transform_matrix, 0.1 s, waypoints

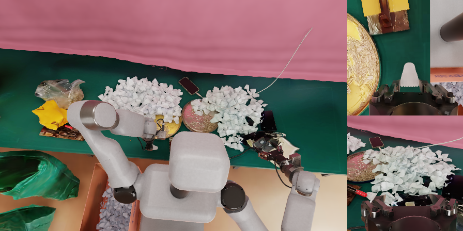R 300 -448 181, 75 31 -58, 39 -92 1, 88. L 272 169 59, 1 0 -100, -100 2 -1, 36. Camera -116 31 1236, 46 2 -89, 8 -100 2
right matrix: 0.531 0.387 0.754 0.300 0.234 -0.922 0.309 -0.448 0.815 0.012 -0.580 0.181; gripper: 0.088
left matrix: -0.021 -1.000 0.011 0.272 -1.000 0.021 -0.003 0.169 0.002 -0.011 -1.000 0.059; gripper: 0.036

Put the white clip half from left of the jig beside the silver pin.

left matrix: -0.007 -1.000 0.002 0.297 -1.000 0.007 0.001 0.244 -0.001 -0.002 -1.000 0.045; gripper: 0.029
